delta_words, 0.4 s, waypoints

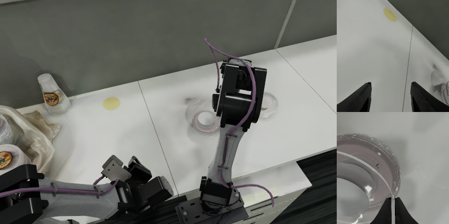R 205 780 606, -5 100 -2, 100 5 -7, 3. L -120 729 377, -21 39 90, 65 -63 43, 40. Camera 855, 0 78 63, 100 0 0

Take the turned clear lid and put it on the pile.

R right 6 down 20 away 4 tipnear 3 close 3 L right 0 cw 1 open 1
